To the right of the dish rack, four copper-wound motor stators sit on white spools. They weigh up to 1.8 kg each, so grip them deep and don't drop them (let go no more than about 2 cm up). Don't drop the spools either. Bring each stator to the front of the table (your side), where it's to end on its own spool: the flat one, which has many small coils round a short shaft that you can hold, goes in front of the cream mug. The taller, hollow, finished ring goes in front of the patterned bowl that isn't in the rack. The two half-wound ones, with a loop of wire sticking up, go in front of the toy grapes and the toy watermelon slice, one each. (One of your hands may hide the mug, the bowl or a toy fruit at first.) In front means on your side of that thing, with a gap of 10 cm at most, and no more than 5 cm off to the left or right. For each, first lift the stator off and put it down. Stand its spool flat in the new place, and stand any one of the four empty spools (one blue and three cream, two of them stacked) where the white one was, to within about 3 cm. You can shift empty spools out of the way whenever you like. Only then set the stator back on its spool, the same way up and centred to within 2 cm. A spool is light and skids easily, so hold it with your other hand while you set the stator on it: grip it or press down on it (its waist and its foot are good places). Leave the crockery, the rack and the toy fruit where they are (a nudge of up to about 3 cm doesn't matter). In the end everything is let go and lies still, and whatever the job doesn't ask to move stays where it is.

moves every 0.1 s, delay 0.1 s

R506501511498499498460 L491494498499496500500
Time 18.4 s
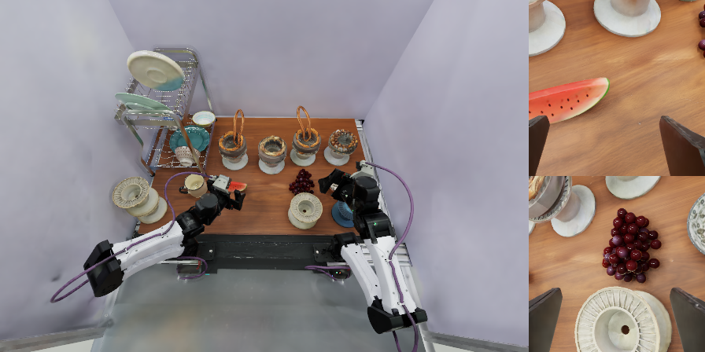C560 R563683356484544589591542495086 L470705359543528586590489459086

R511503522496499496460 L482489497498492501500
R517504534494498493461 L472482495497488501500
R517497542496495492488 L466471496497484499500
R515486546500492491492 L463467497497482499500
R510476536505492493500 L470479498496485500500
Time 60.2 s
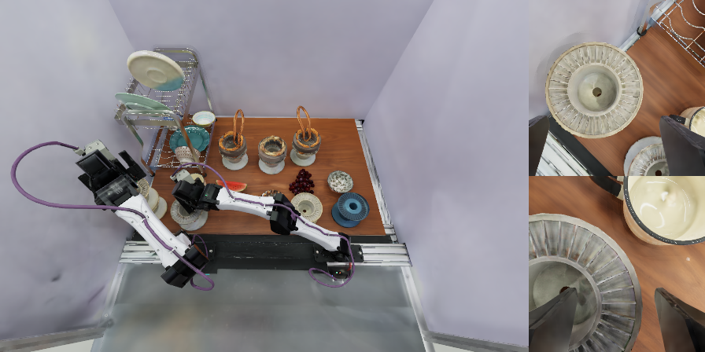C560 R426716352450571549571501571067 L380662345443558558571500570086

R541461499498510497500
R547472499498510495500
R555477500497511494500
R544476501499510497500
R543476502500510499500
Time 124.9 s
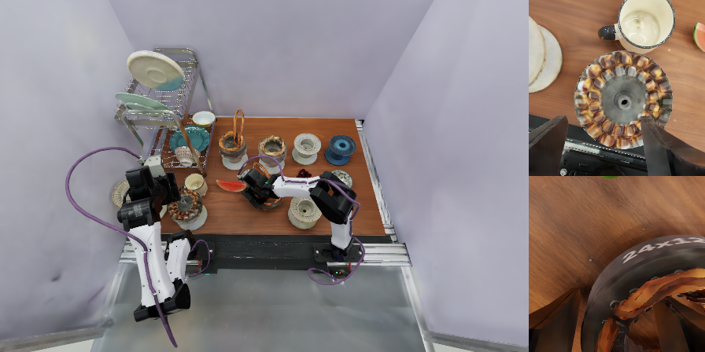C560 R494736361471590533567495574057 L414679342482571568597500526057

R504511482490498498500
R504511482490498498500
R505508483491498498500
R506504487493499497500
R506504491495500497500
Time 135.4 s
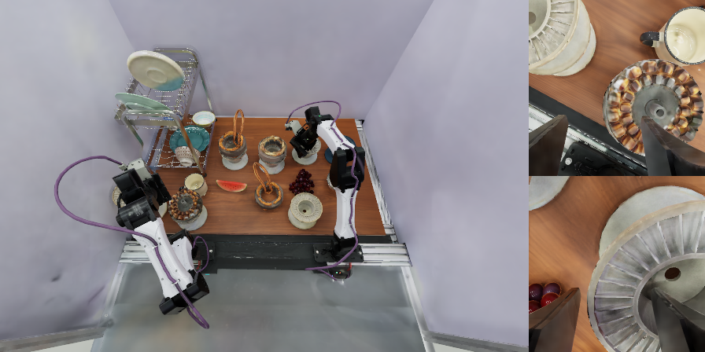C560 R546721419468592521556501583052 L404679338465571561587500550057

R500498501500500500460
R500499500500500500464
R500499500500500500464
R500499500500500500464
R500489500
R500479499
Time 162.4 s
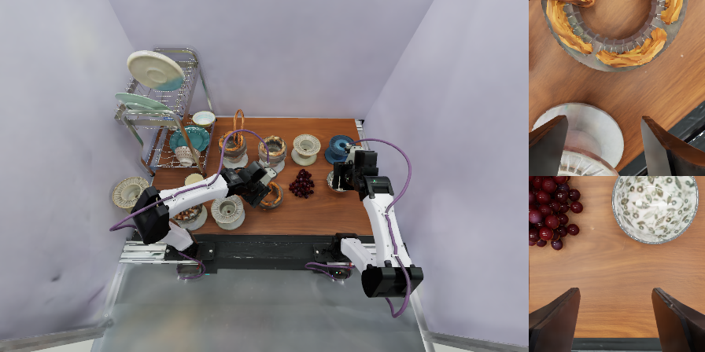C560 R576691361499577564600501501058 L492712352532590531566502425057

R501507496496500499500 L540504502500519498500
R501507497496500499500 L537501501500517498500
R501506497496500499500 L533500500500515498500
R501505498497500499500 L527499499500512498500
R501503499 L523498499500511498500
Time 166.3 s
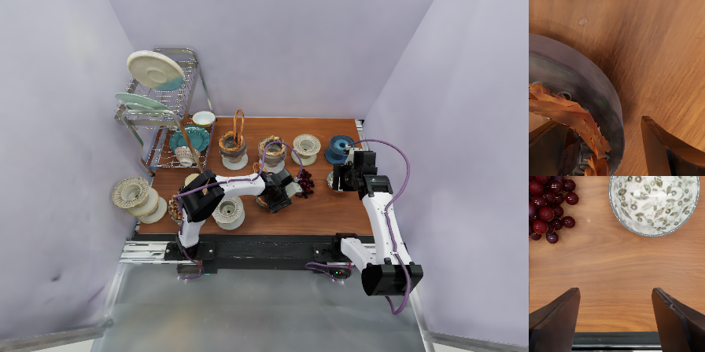C560 R577692360500580560600500501058 L513735352531594511538498408057

L498513503
L499509503
L499506503
L498505503
L497505502
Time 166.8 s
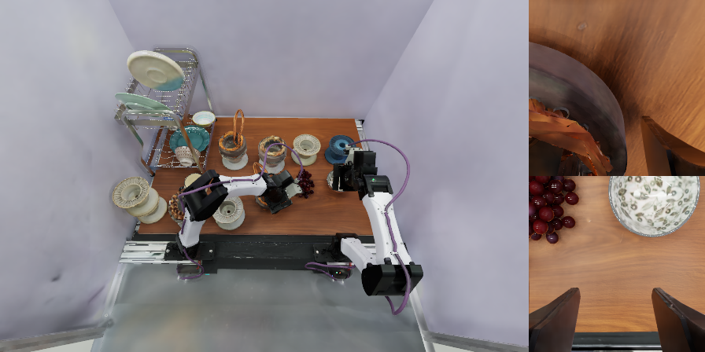C560 R577692360500580560600500501058 L513737352530595511538498408057

L497505502
L496505501
L496505500
L496504499
L498502500
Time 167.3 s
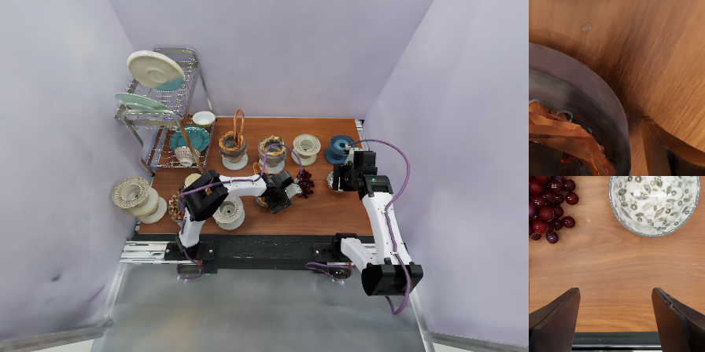C560 R577692360500580560600500501058 L513738353530595512539500408057

hold
hold
hold
L499501499499500501460
L499501499500500501460
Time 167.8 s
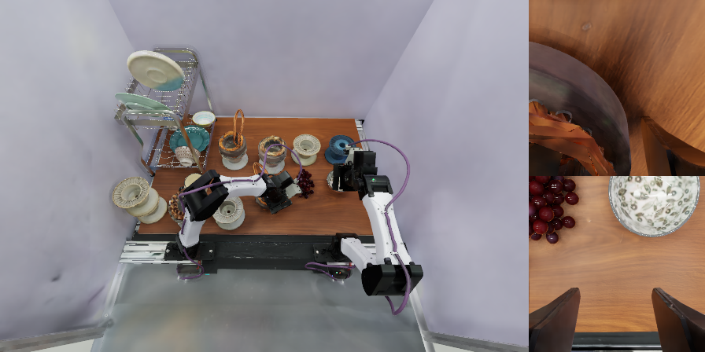C560 R577692360500580560600500501058 L513739353530595512539500408052

L499500500500500501460
L500500500500501501465
L500500500500501500465
L500500499500501500465
L504493504502501498490
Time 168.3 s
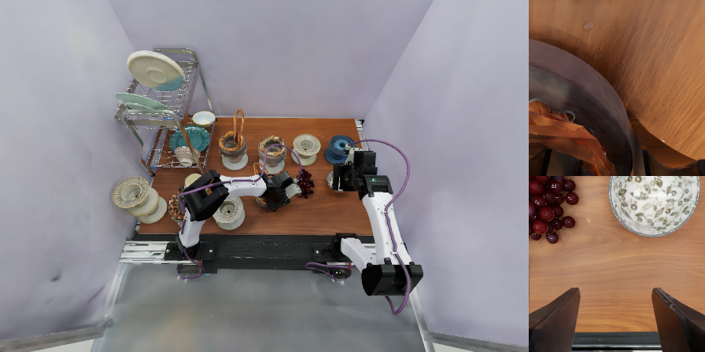C560 R577692360500580560600500501058 L513739353529595513540500408036

L509486509505501496490
L508487509505501496490
L509487509505501496490
L509487508504501496490
L509487508504501496490
L509487508504501496490
L509487508504501496490
L509487508504501496490
L509487508504501496490
L508487508504501496490
L508488508504501496490
L510485510505501496490
L512482512506501495490
L512482512506501495490
L512482512506500495490
L512482512506500495490
L512482512506500495490
L511473510505500495490
L509464509504500496490
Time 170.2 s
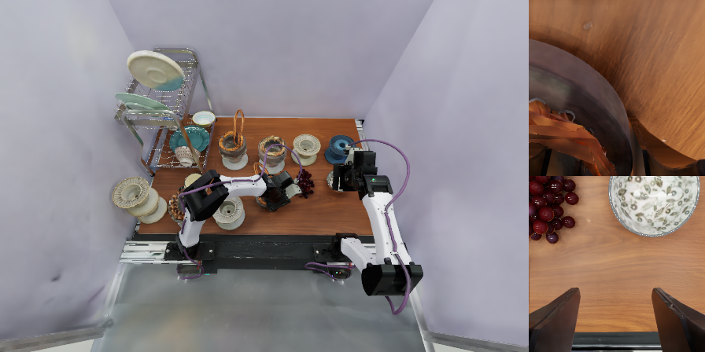C560 R577692360500580560600500501058 L512739353529595513539500408036

L507454506504500496490
L507445506504500495490
R490504500501497502460 L503436504505499494490
R481508499501495504460 L499427500505499494490
R480509499501495505460 L498429500506499493490
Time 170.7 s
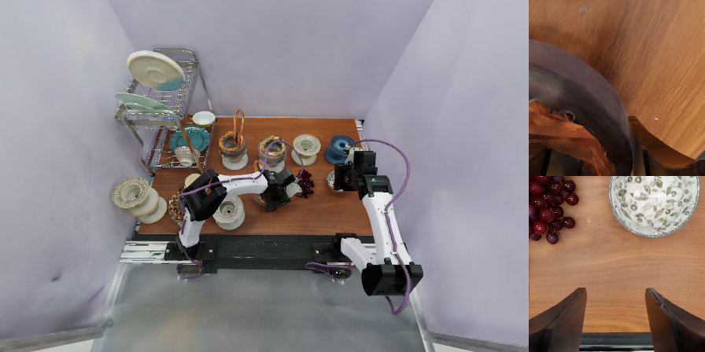C560 R576692360499579561600500501034 L511734351524597508539498408036

R470515496500493508480 L493425498506498493490
R463517496500492511486 L490426497506497493490
R457519495500491512500 L487429495506497493490
R453520495500491513500 L480434492505496494490
R453519495500491514500 L476440490505495494490
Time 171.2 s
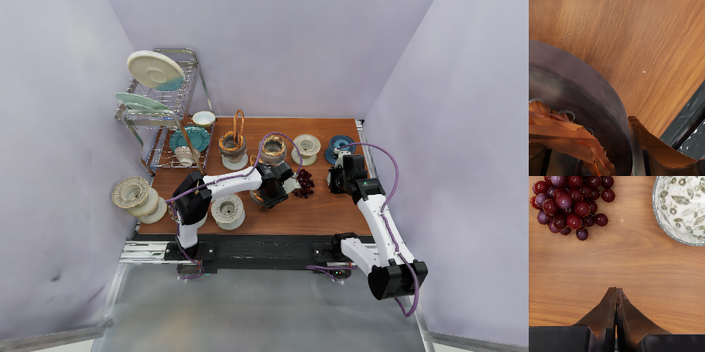C560 R565698360487579560599507512000 L507719349524597508539498408036

R451519495500491515500 L472444488504494495490
R464513497500494512500 L478455492504494495490
R463512497500495512500 L473464490504493496490
R461513497500494513500 L467472488504492496490
R453518495498492514500 L460476486504491497490
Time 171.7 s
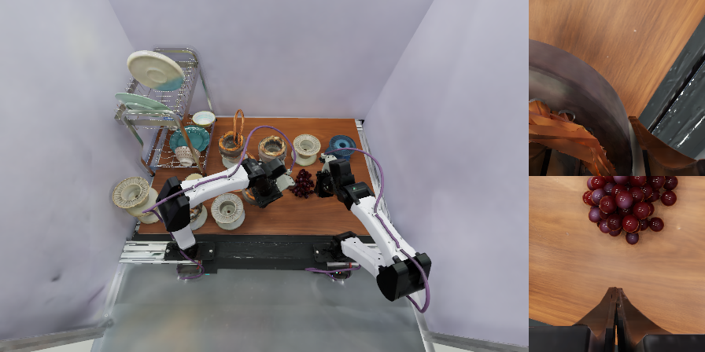C560 R551703359471576558595519523000 L499707344526596509540498408036

R464516495497494511500 L466478489504491497490
R463514496497494512500 L466480490504491497490
R461513496498494513500 L467484492505491497490
R453517493497491514500 L462490491505490497490
R463514493497493511500 L469491495505491498490
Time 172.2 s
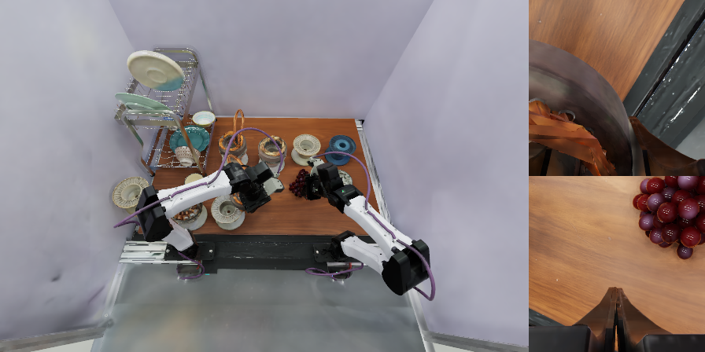C560 R538709357457573553590530532000 L488703337526596509544497410036

R463512494497493511500 L471493496505491498490
R460511495497493512500 L473496497505491498490
R453515493496491513500 L472500497505491498490
R450519490494490514500 L473503498505491499490
R449517491494490515500 L477505500505492499490
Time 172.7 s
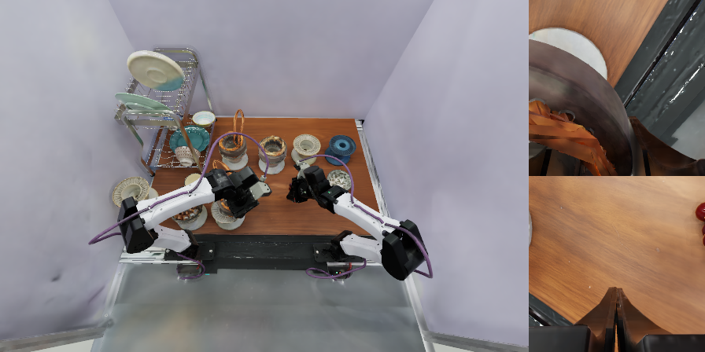C560 R524715356444570545582541539000 L477703332526596510548496412036

R448513492495490515500 L481507501505493499490
R447511492495489515500 L486509504505494499490
R447510490494489515500 L492509507505494499490
R448508490494489516500 L497507510506495498490
R447505491494488516500 L501504512506495497490
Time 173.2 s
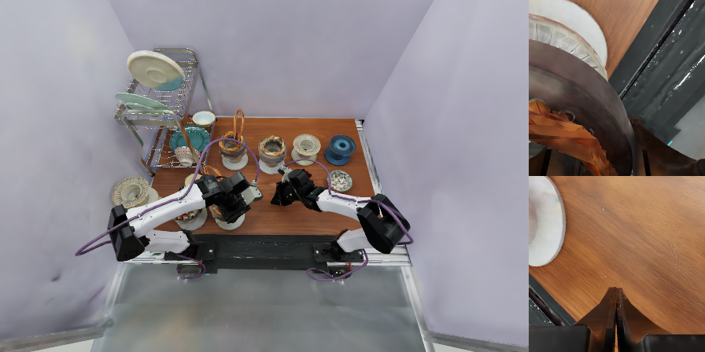C560 R508723354433566533573552544000 L471706329525596510550496414036

R444501493495488516500 L502502512507495497490
R442498495495487516500 L501499512507495497490
R443494495496487516500 L501498511506495498490
R449493494495488515500 L500499511506495498490
R457493493496489513500 L500499511506495498490
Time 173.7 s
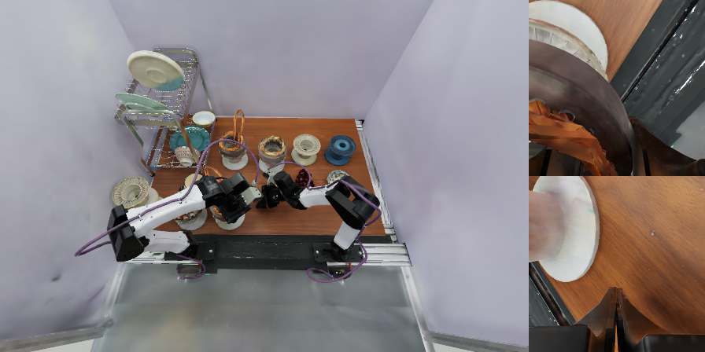C560 R490732351421559516559565548000 L471707329526596510550496414036

R463493493496490511500 L500499510505496498490
R470493493497492509500 L499499509504497499490
R475493492497493508500 L500499506503498500490
R479493492497494506500 L501500504
R481494492497494505500 L502500501
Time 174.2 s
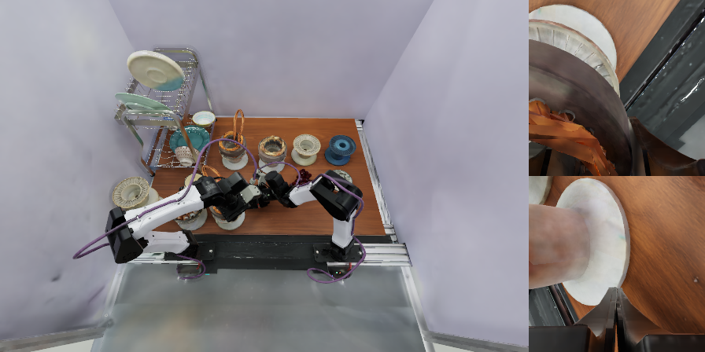C560 R480733351416553508550571550000 L471707331526595516554499416036

R482495493497494505500
R483495493497494505500
R483496492497494504500
R484496492497495504500
R487494492497496504500
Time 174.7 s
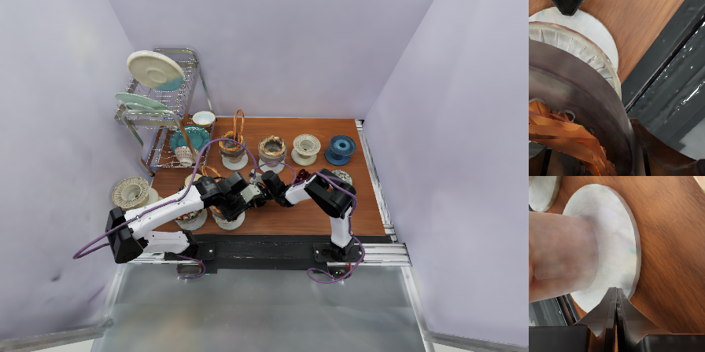C560 R476734350414551504546574550000 L471707332526595516554499416036

R491494492498496503500
R493494493498497503500
R493494494498497503500
R493494494498497503500
R494495495499497502500
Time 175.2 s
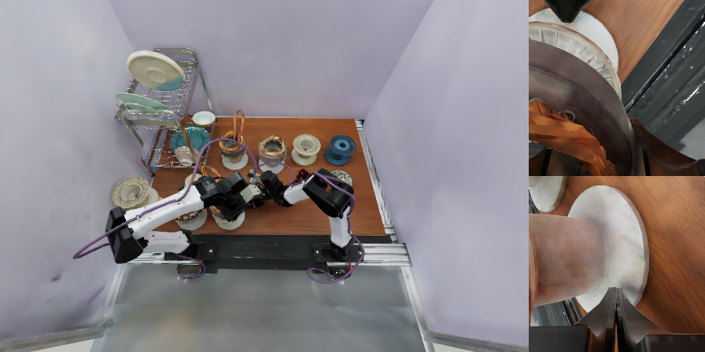C560 R474733350413550502544575550000 L471707332526595516554499416036

R496497496
R498499498
hold
hold
hold
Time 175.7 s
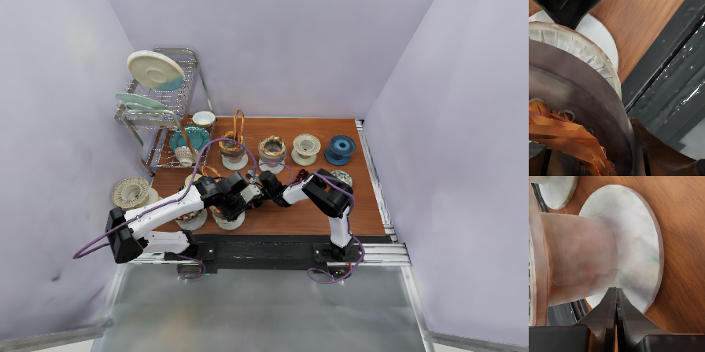C560 R473732348412548499541576550000 L471707332526595516554499416036

R498505500
R496508500
R496509500
R498509500
R499507502
R500508502501502499500
R502511501
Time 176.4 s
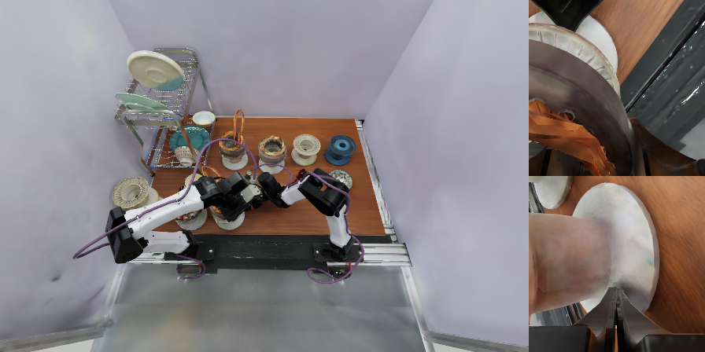C560 R472735348412548498540577550000 L471707332526595516554499416036

R505513500499502496500
R505513500499502496500
R506513500499502495500
R506513500499502495500
R506513500499502495500
R506513500499502495500
R506513500499502495500
R506513499499502495500
R506513498499502496500
R506512499499502496500
R506512499499501496500
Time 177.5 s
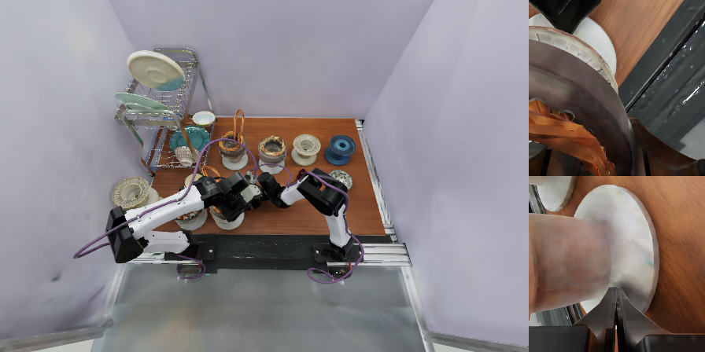C560 R471735348411546498539577550000 L471707332526595516554499416036

R506512498499501496500
R506511498499501496500
R506511498499501496500
R506511498499501495500
R506511498499501495500
R506511498499501496500
R506511498499501496500
R506511498499501496500 L499504501
R505511498499501496500 L497508501
R505511498499501496500 L496513501
R505511498499501496500 L495519501
R505511498499501496500 L494521501
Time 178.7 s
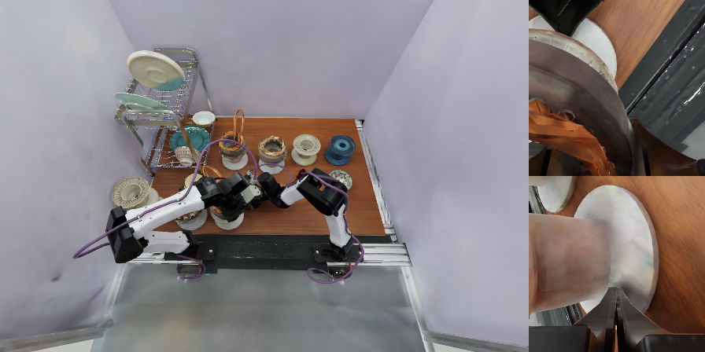C560 R471735348411546498539577550000 L471708332526595516553500415036

R505510498499501496500 L494519501
R505511498499501496500 L496515502
R505511498499501496500 L497511503501498497490
R505511498499501496500 L499507503501499497490
R505510498499501496500 L499505502501499497490
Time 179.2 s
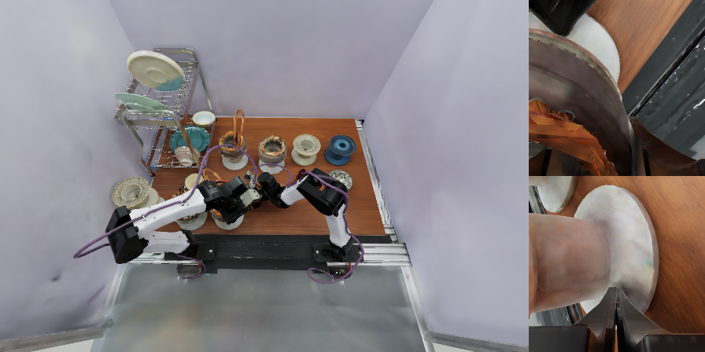C560 R471735348411546498539577550000 L469714332525596516553500415036

R505511498499501496500 L497504500
R505511498499501496500 L496504499
R505511498499501496500 L496504498499498499521
R505511498499501496500 L496504498499498499522
R505511498499501496500 L496504498499498499521
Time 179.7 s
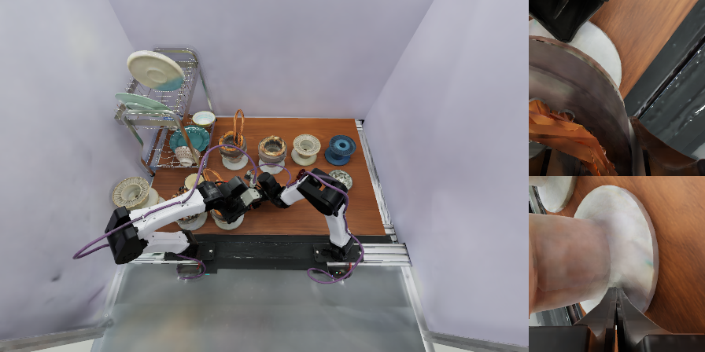C560 R471735348411546498539577550000 L470713334527594520553502415045

R505510498499501496500 L494510489493499502500
R505511498499501496500 L490518483488500506500
R505511498499501496500 L490519482488500507500
R505511498499501496500 L490517483489500506500
R505510498499501496500 L490509484491500505500
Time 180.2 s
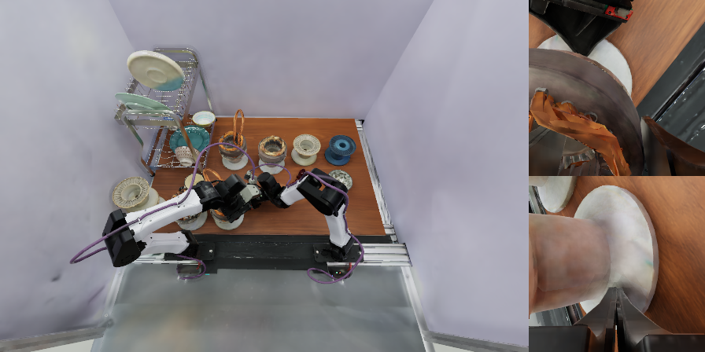C560 R471735348411546499539577550000 L471713336530593523554504416056

R505511498499501496500 L493500488494500503500
R505511498499501496500 L497496493497500501500
R505511498499501496500 L499496496
R505511498499501496500 L501485498500499498500
R505511498499501496500 L501474498502499496500
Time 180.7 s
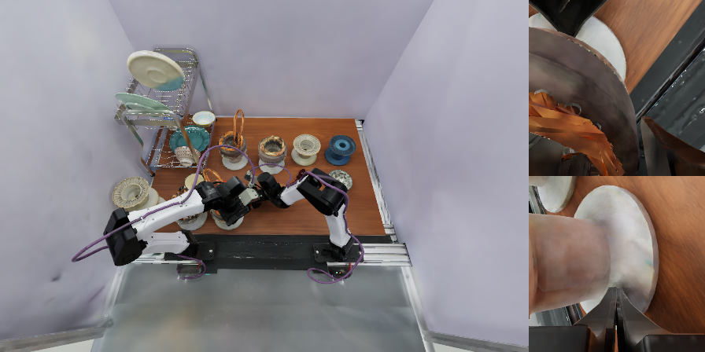C560 R471735348411546499539577550000 L468715333526595517553501415056

R499499500500500501500 L501456498504499493500
R494487502502499505500 L502441499506499489500
R494487502502499505500 L502447499505499490500
R494488502502499505500 L500462497503500493500
R494488502502499505500 L497479496
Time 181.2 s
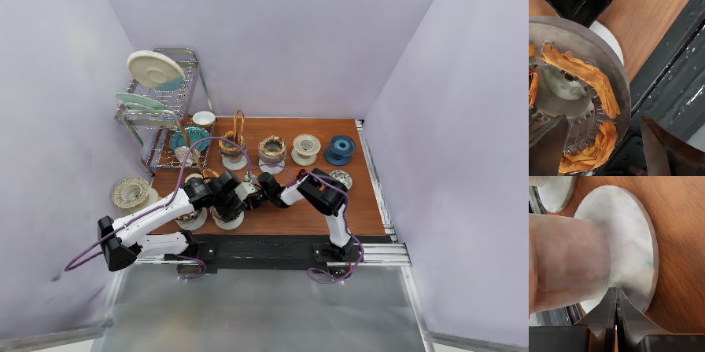C560 R471735348411546499539577550000 L469701333533592522553501416056

R494488502502499505500 L497485496500500499500
R494488502502499505500 L499482499501500497500
R494488502502499505500 L502479500502500496500
R494488502502499504500 L502481501503500495500
R495488502502499504500 L503483501503500496500
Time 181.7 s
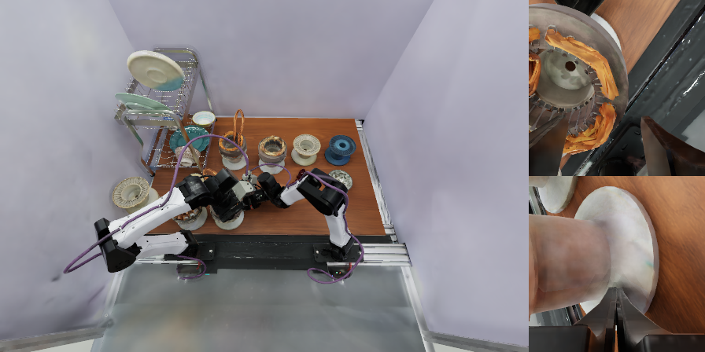C560 R471734348411546499539577550000 L467699332533592521554500416056

R495489501502499504500 L502487500502500496500
R495489502502499504500 L503488501502500497500
R496490502502499503500 L503488501502500496500
R497491502501500503500 L503488501502500496500
R497492501 L503489501502500496500
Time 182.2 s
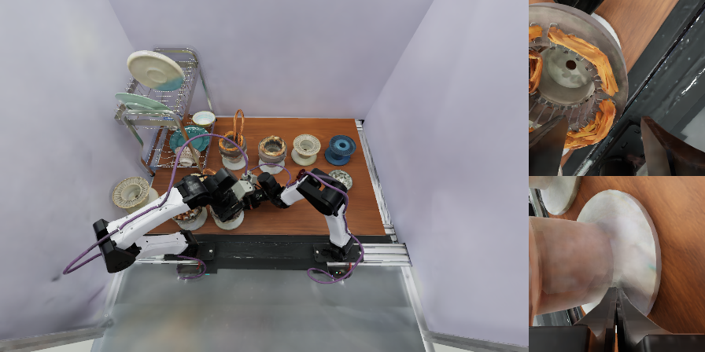C560 R470734349411545499538577551000 L467697332534592522554500416056

R497493501 L502492501
R498494501 L501497500
R499495500
R500496500
R500496499
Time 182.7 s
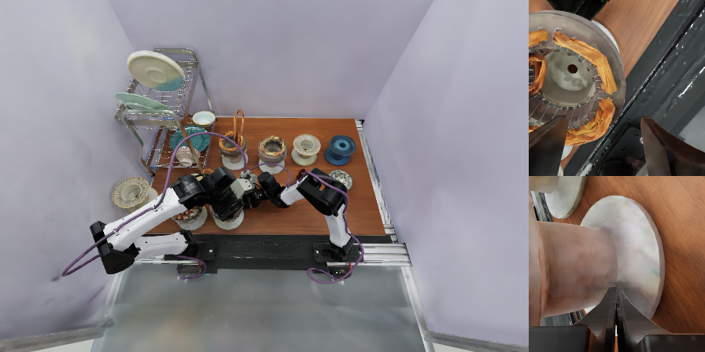C560 R469733349410543500537577551000 L468694332537590523554500416056

R500497499
R500497499
R500497499
R500497499
R500497499
R500497500
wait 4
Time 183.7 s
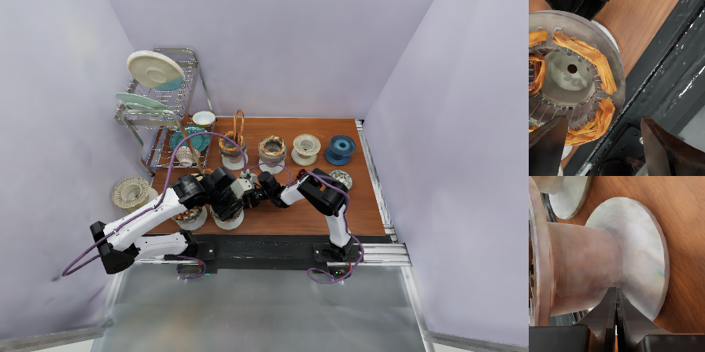C560 R469732349410543500536578552000 L468694332537590523554500416057

R509497503503501497500 L496496500502498498500
R517492505506502495500 L491491499504496495500
R528484516511504490500 L483481498507492490500
R539482526516506484500 L477474497510489487500
R543488533516508479500 L474475495510488487500
R542494536514508476500 L476479495509489490500
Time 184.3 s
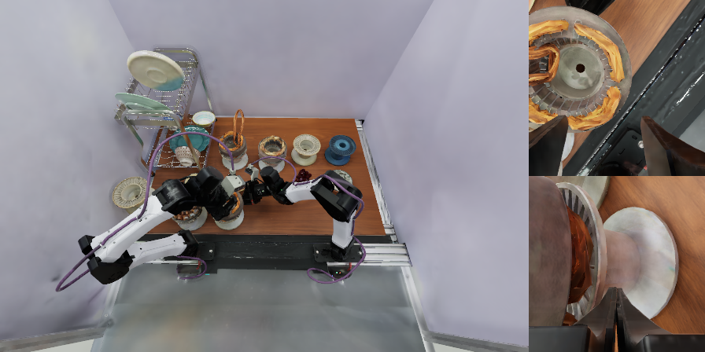C560 R473721352410544506539570560000 L464687332545583534560500420057

R535499534512507477500 L479485497507490493500
R533500535510506476540 L483490499506492495500
R533499535509505475540 L486492501505492497500
R533494537509505475540 L488491502505493497500
R533490538508504475520 L492494502504495498500
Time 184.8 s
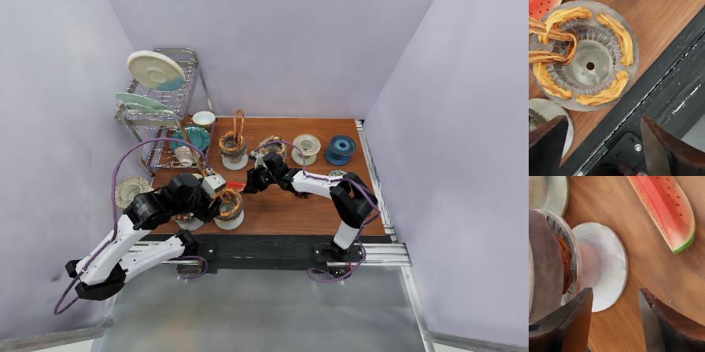C560 R481712365421558519554551567040 L457680329551573546567499426057

R534491537507504475515 L495496503503496499500
R534493537506503474508 L497497504502498500500
R531505527503503477500 L498498504
R531513527500502476500 L498498504
R532518527498502474500 L499498503
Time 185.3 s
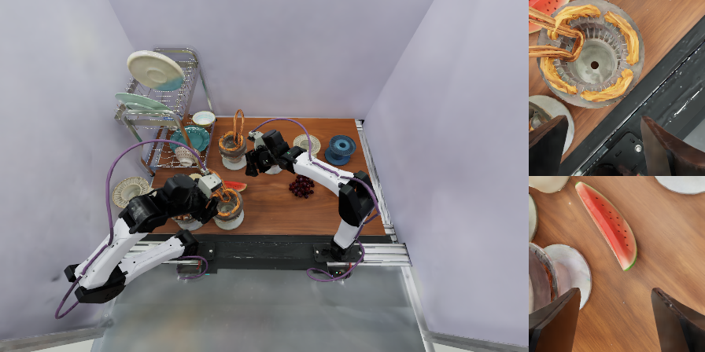C560 R486697379431566531562532571057 L456679329551571548570498429057

R532512535498502472500 L499498503
R530511530498502476500 L500498502
R532512529497502476500 L500498502
R534518526495501476500 L500498502
R532518528495501476500 L500498502
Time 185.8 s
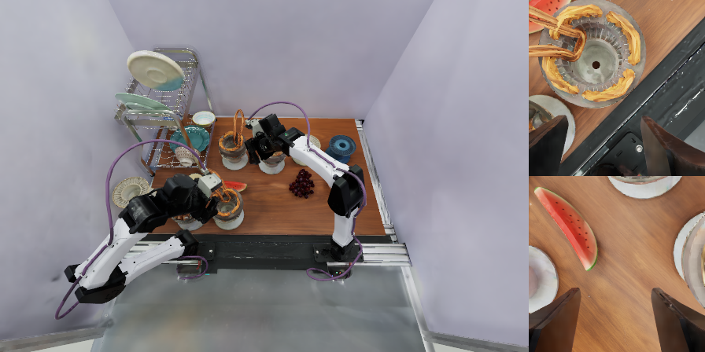C560 R490691390444575534567518572057 L455679330550571549570499429057

R531520525495501477500 L501498501
R530523517494501479500 L501498501
R528524512494500481500 L501498501
R526526511494500484500 L501498501
R524526511494501485500 L501498501
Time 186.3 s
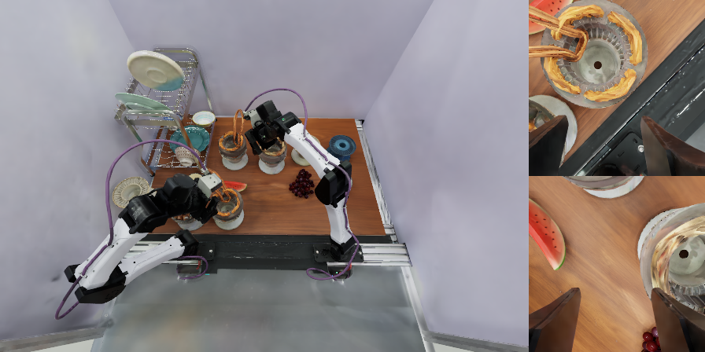C560 R493688399454581535569508572057 L455679330550571549570500429057

R523526512494501486500
R521525511495501487500
R520525510495501488500
R521525510495501488500
R519523509495501489500
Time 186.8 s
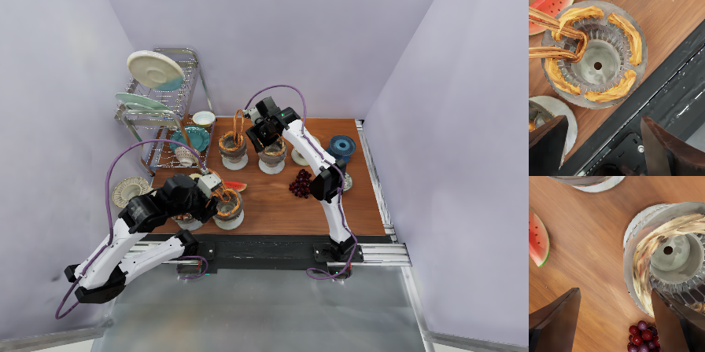C560 R496689403459585534568504573057 L455679330550571549570500429057

R518524507495501490500
R517525504495502490500
R516525503495502491500
R515524504495502492500
R514523504495502492500
